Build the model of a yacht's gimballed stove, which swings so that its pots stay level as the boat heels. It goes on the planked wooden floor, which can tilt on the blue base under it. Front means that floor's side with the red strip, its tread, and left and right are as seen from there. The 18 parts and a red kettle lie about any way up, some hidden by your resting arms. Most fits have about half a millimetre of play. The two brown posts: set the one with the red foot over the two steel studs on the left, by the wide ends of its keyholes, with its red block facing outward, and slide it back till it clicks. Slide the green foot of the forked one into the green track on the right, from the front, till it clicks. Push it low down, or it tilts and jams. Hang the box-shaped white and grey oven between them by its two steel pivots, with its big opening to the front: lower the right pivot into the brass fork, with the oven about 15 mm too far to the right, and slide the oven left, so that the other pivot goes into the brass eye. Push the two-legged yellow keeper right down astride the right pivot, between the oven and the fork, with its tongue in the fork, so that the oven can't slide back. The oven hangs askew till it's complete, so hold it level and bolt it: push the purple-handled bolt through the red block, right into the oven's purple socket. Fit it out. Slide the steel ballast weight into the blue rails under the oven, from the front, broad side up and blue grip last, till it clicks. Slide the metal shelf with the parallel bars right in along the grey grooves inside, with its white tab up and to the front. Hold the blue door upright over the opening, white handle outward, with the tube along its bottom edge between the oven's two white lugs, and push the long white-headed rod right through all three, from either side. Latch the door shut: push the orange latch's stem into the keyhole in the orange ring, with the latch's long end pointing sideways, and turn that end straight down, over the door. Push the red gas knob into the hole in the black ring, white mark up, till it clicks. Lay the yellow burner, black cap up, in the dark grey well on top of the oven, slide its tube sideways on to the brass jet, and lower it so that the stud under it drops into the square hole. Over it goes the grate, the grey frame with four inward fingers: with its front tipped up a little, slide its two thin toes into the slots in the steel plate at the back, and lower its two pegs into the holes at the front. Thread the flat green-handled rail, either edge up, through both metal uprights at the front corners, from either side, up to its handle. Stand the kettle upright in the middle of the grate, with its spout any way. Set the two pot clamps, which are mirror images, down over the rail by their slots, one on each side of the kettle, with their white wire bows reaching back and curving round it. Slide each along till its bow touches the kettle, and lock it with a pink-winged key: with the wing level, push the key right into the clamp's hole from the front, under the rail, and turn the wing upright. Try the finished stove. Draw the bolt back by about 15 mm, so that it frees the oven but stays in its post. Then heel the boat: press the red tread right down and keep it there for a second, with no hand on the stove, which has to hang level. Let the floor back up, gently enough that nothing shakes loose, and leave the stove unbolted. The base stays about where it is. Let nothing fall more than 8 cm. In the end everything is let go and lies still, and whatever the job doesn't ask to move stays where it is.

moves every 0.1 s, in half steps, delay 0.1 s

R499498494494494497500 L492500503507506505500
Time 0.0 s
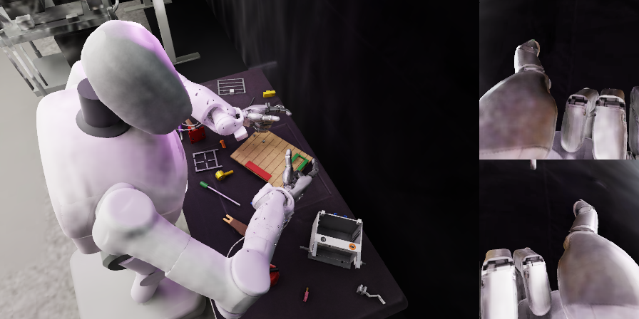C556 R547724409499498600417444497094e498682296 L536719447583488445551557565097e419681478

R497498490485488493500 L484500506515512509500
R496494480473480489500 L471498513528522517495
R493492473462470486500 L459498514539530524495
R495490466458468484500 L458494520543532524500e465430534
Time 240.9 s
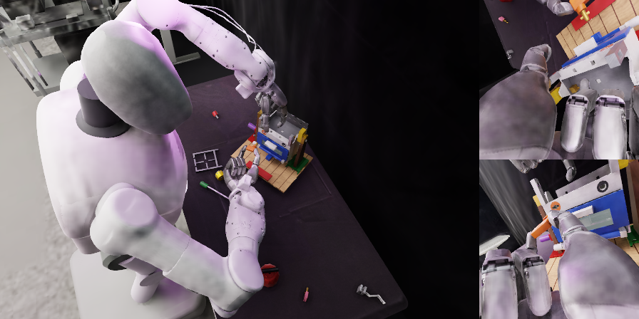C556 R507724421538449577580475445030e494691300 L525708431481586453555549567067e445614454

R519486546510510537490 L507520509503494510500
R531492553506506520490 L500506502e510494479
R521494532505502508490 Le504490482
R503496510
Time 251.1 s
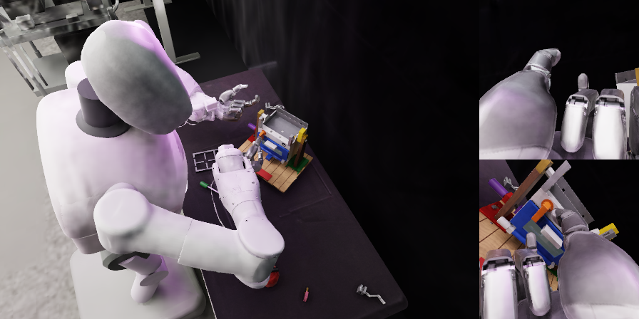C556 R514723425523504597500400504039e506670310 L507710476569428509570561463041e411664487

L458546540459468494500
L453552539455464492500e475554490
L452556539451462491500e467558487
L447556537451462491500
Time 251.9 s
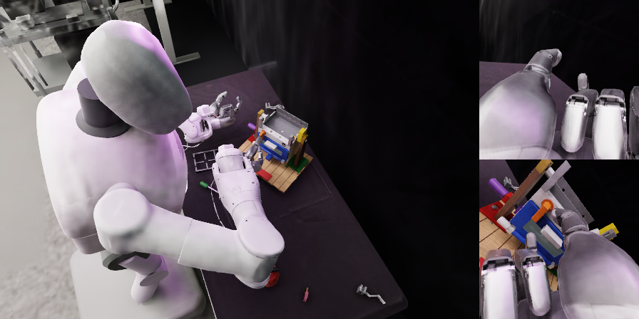C556 R513723425523504597500400504039e506670310 L488731491533456583594527477040e401683482

L461542508449464489500
L466540503450466485500e456554462
L468538499450466483500
L469536495450466481500
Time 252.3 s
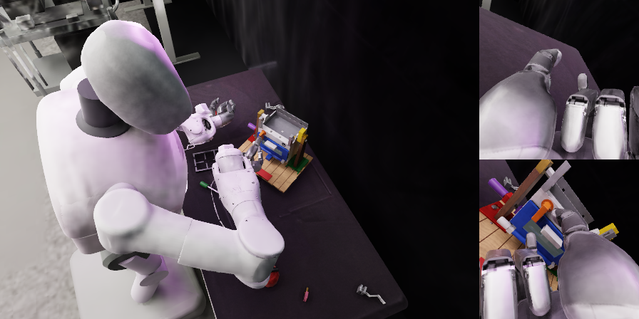C556 R513723425523504597500400504039e506670310 L480740493506490599599512496040e392693475

L475530492452466477500
L477528490451466475500
L479526488451468473500
L481526488453468470500e466558419
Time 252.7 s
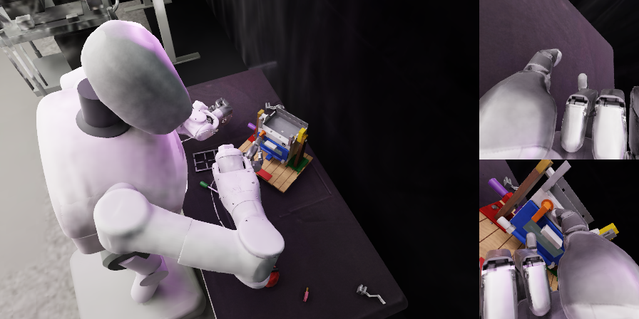C556 R513723425523504597500400504039e506670310 L474746492482528594598496520040e386703465

L483524488455468470500e471560404
L485520489466476479500
L491512493477484486500
L498504496489492493500e497516466
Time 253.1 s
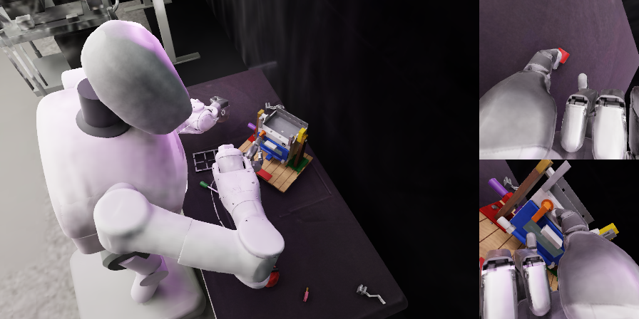C556 R513723425523504597500400504039e506670310 L471750489472557577590488541040e381712451

Le498510476
hold
hold
hold
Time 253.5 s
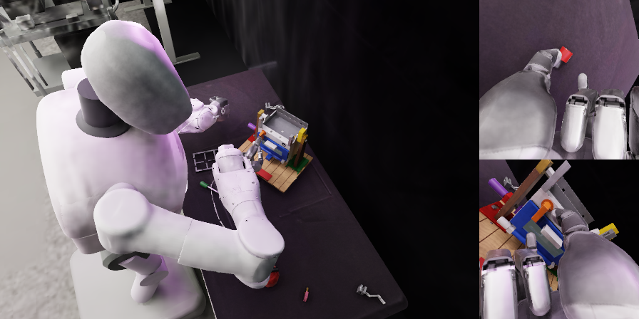C556 R513723425523504597500400504039e506670310 L471751489472560575589487544040e381714447

L495518513
L492534523500498498500
L492538521498498498489e498516460
L492534519498500498489e502518454
L493528513498500500494
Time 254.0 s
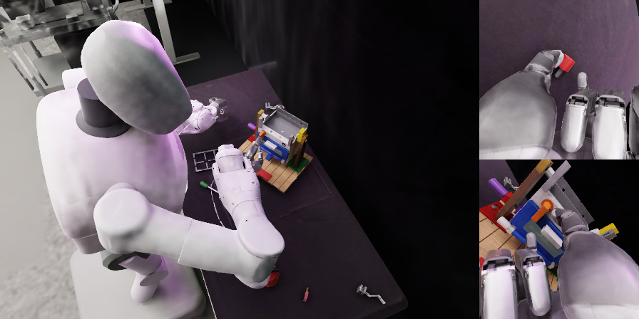C556 R513723425523504597500400504039e506670310 L470757493472560575589487544031e380715443

L495518511
L499506506e504508480
Le504508480
hold
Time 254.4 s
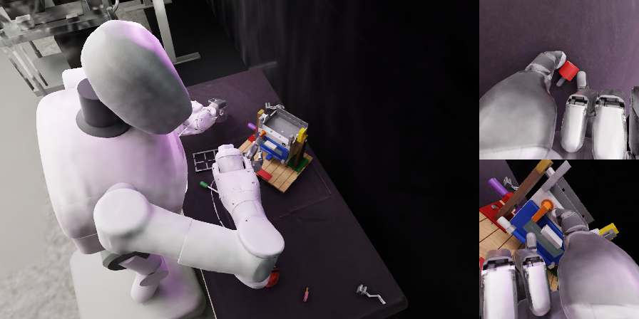C556 R513723425523504597500400504039e506670310 L469760495472560575589487544028e381717439

hold
hold
L500500500500500500482
L500500500500500500482
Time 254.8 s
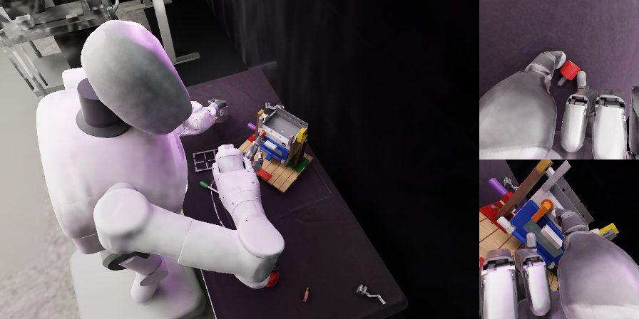C556 R513723425523504597500400504039e506670310 L469760495472560575589487544023e381717438

L500500500500500500494
L500500500500500500494
L500500500500500500494
L500496500
L500490500
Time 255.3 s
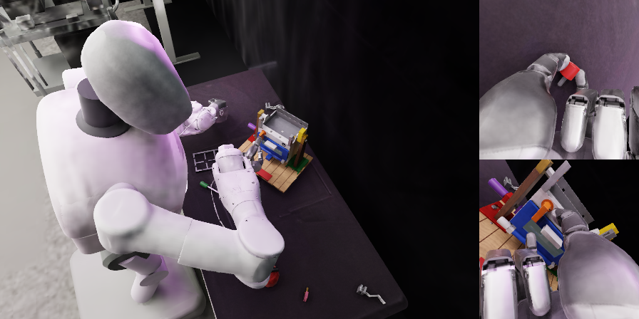C556 R513723425523504597500400504039e506670310 L469760495472560574589487544017e381717438

L500480500
L500474500e502506482
L500466500e502506480
L500462498
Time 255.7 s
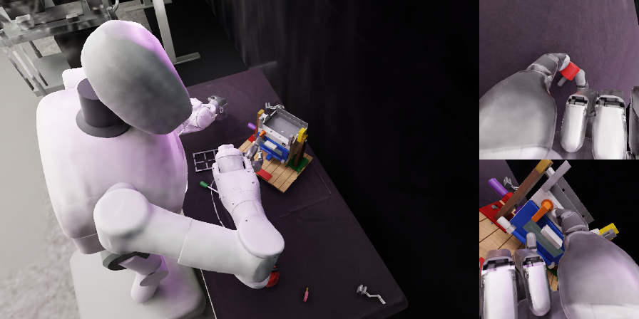C556 R513723425523504597500400504039e506670310 L469755495472560575589487544017e381717437

L498476502
L498494502
hold
hold
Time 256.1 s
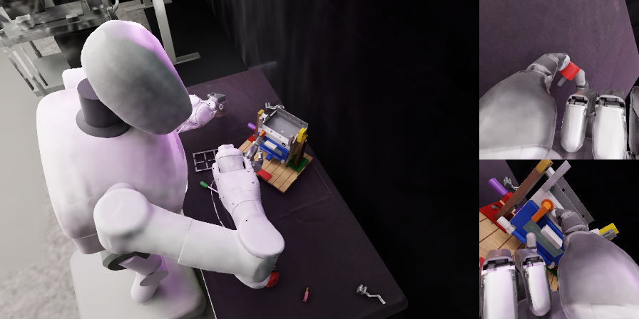C556 R513723425523504597500400504039e506670310 L469752495472560574589487544017e380717437

R490504497503498510500 L501490494510504501490
R479508494504498522500 L503480486520508502490
R460518486508496539500 L505464471538518502490
R444524483513492555500 L508450461555524503490
R440526482516492559500 L508448457559526504490e468496485
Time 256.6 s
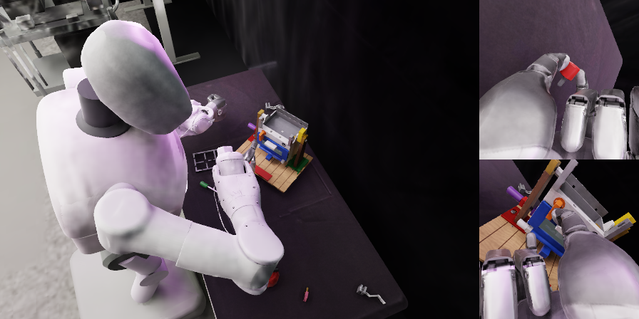C556 R507726423519504598522402500039e505671306 L470745491479542588593480532017e377716437

R440526480514492559500 L508448457557526507490e470496485
R440526480514492559495 L510458453555528507490
R442526479514492559495 L510460457557528507490
R440528480514492559500 L508468457557530509490
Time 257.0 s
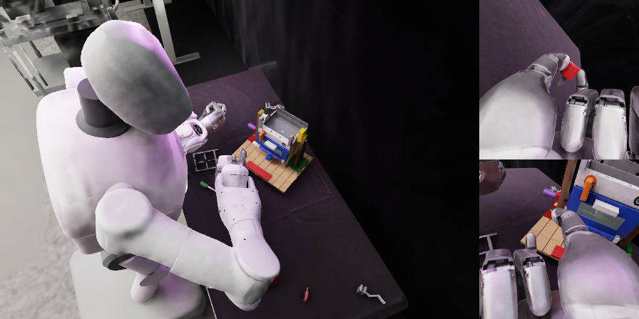C556 R493732420511499599562422493038e502675300 L472734482497499600597476502017e370714437

R440528482514494559500 L508472457555530509490e477486514
R459518512510496543500 L508478457553530511490e479486514
R478510540507496527500 L508484457553532511490
R489502529503498512500 L508490457553534513490
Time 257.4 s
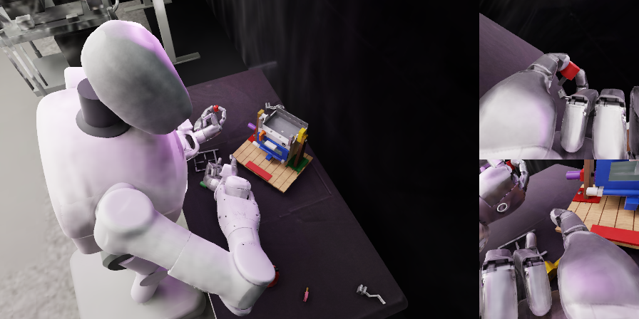C556 R483736420508495600586450490037e500680299 L474728472521459589595488472017e366711442

R495500507 L510492457553532513490
L510492457553532513490
L510490457553534513490
L508492457553534513490
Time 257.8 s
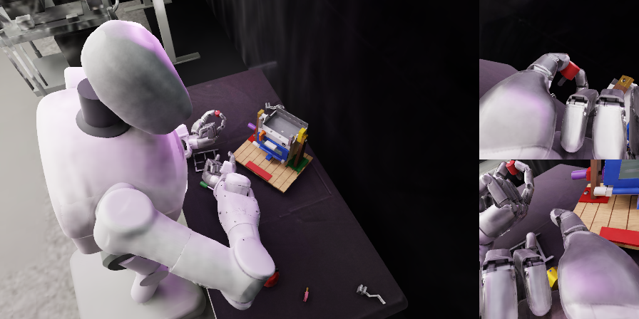C556 R482736422508494600588453490037e500681302 L476726463545432558586513450017e365706450

L508492459553532513490
L510492459553532513490
L510492459553532513490
L508498457554532515490
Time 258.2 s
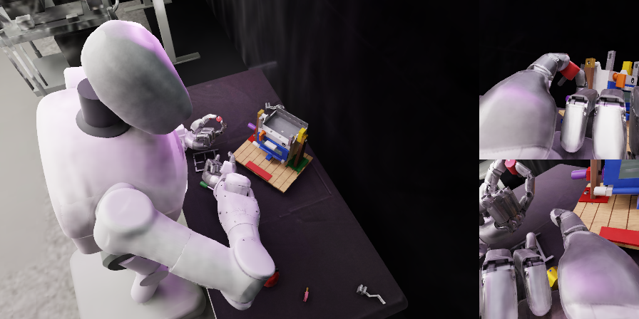C556 R482736422508494600588453490037e500681302 L478724453561422514569543442017e365700460

L508504457554530515490
L510512459554530517490
L510518459554528519490
L510526457554528519490
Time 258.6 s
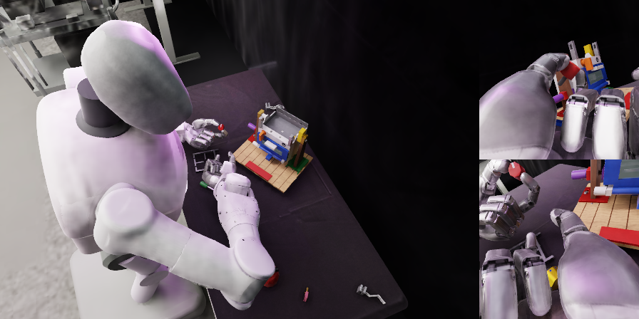C556 R482736422508494600588453490037e500681302 L480725444568434469549573452017e366693468

L510532455554528519490
L510536455554528519490
L510538455554526519490
L507526469542518514490e524484522
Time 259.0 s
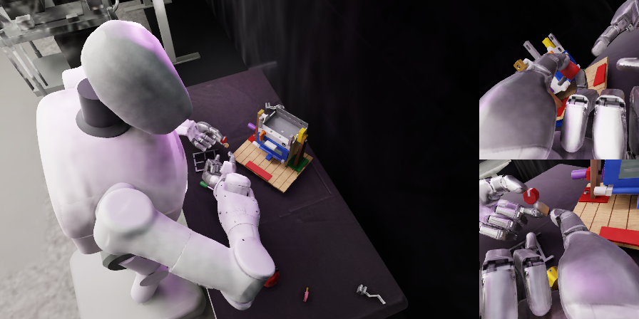C556 R482736422508494600588453490037e500681302 L482733434565464433529593479017e370688474

L506516481527512509490e520488516
L503508492513506505490
hold
hold
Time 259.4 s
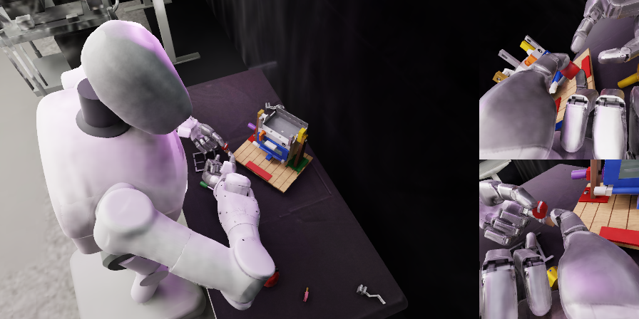C556 R482736422508494600588453490037e500682302 L483736430561480424523597493017e373686476

hold
R501500508506502501500
R501500514510504503500
R499500514510504501500
R499500514510502501500
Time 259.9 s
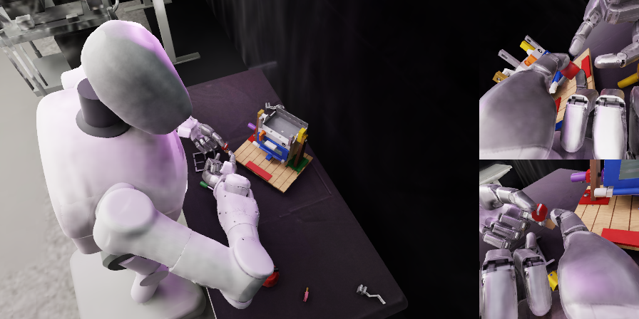C556 R483736424510490599588455486037e500683303 L483736430561480424523597493017e373686476

R499500510508502501500
R499500508
R501498510
R501498510502502500500
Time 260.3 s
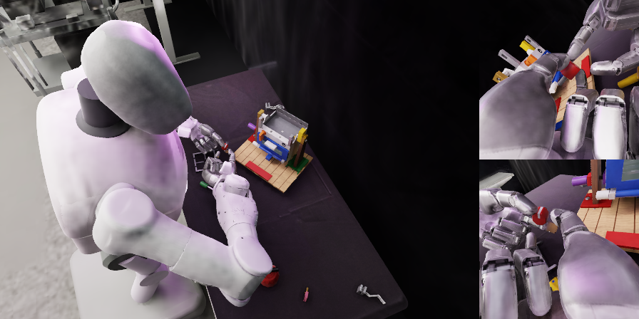C556 R482737426511486598588456483037e499685305 L483736430561480424523597493017e373686476

R501498508
R501498508
R501498508502500500500
R501500508
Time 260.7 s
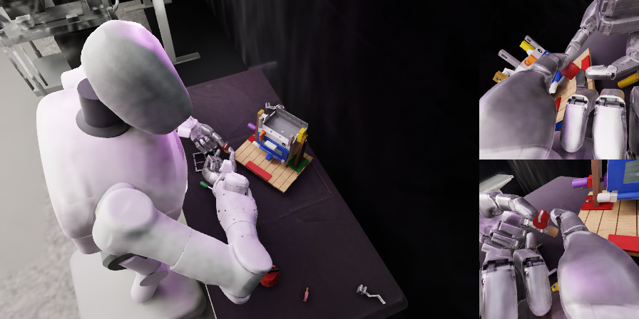C556 R483736428512485598588456482037e499686306 L483736430562480424523597493017e373686476

R501500506
R501498506502500500491
R501498508502500500491
R501498508
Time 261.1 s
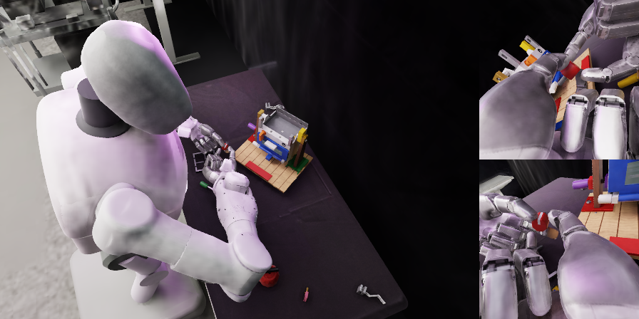C556 R483736429512484598588456482029e499686307 L483736430562480424523597493017e373686476

R501496508
R501496508
R501498508
R500500504
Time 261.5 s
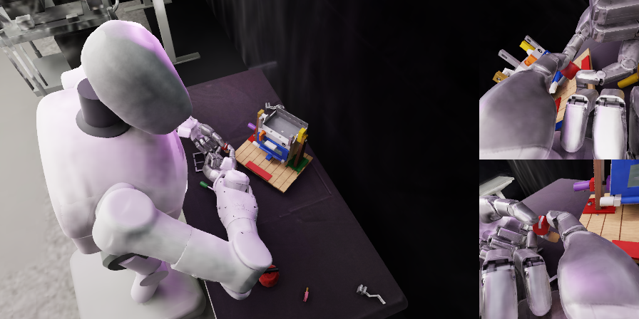C556 R483736430512484598588456482027e499686308 L483736430562480424523597493017e373686476

hold
hold
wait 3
R500500500500500500481
R500500500500500500481
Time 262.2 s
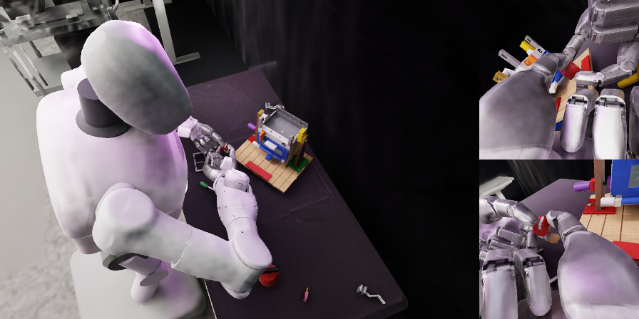C556 R483736431512484598588456482022e499686309 L483736430561480424523597492017e373686476

R500500500500500500494
R500500500500500500494
R500500500500500500494
hold
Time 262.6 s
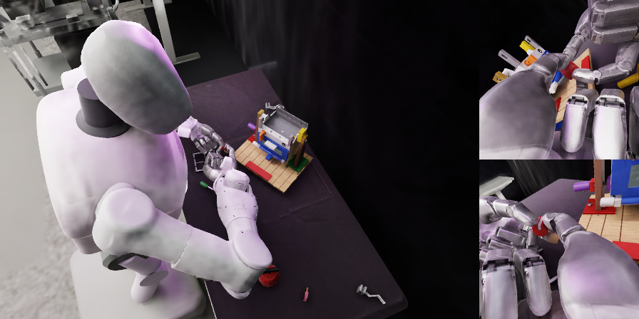C556 R483736431512484598588456482017e499686309 L483736430561480424523597492017e373686476

R500500500
hold
R500500500
L500500500500500500522
L498502502500500500522
R500498500 L487504515500500500514
L477506528
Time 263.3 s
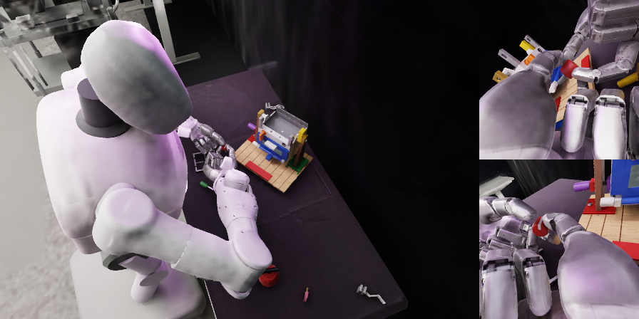C556 R483736431512484598588456482017e499686309 L483736431562480424523597493032e372685477

R500500500 L471510535
L471510535
L484506520
L494500505
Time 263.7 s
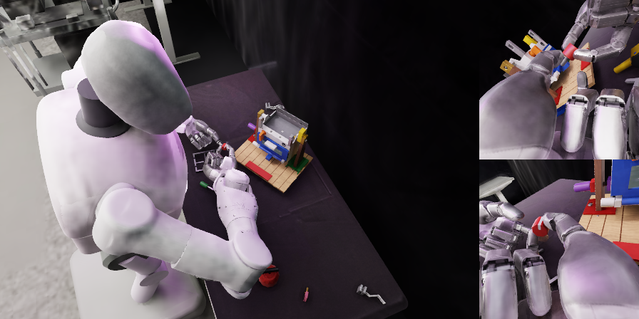C556 R483736431512484598588456482017e499686309 L477738437562480424522597493033e370681478

hold
hold
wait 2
R514492495500502498490 L506482497504504498500
R527482489497504494490 L512464497510506497500
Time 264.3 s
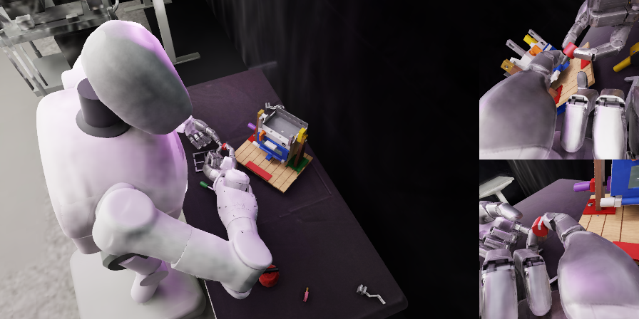C556 R484735431512484598588456481017e499686308 L477737437561480423523597493033e370680479

R554464477495510488490 L524430498520510494513
R575450467492514485490 L532404495525512490513
R587452463492514483490 L536396495527514487514
R587456463492514481490 L535396493527516489509
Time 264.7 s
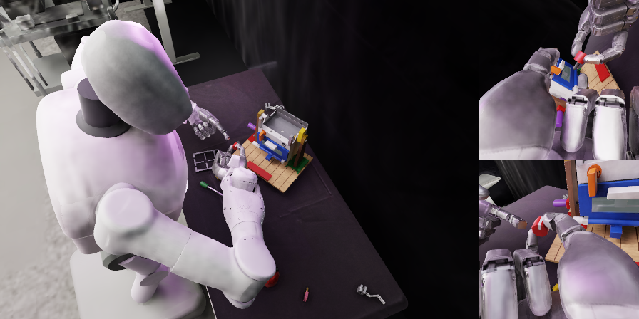C556 R496727425518486597582447477017e501679301 L483721436554488417528596504046e372673482

R591468461492516481490 L541398492535518487505
R592480459492516481490 L549402489541520484500e538486514
R594492459492516481490 L561412486546524481500e559506512
R595498461492518481490 L569420485552528479500
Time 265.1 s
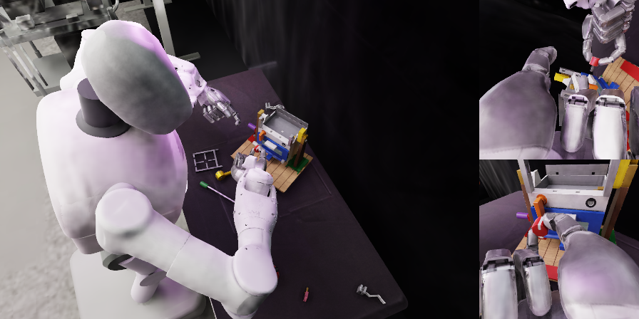C556 R515722417528489595570435472017e501672294 L492700434541507409540588525052e378669486

R580502492493512487490 L563436486546526479512
R565500524495506492490 L555452487538522482512
R530498523 L559462486543522484510
R505500508 L563466486548524481505e587438510
